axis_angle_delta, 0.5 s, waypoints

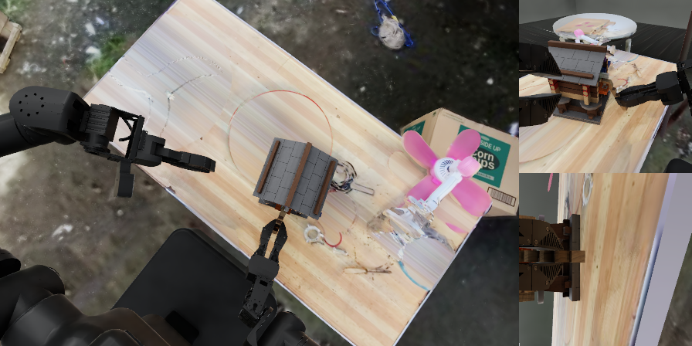R 381 -46 56, 84 25 -49, -29 96 -1, 16. L 381 181 243, 41 -71 -58, -31 49 -82, 24. Camera 342 -12 985, 14 11 -98, 62 -78 0

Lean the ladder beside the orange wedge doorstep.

right position: -0.1 0.1 -0.5; rotation: -0.59 0.74 -0.32 1.6; gripper: 0.0
left position: 0.0 0.0 0.0; gripper: 2.5
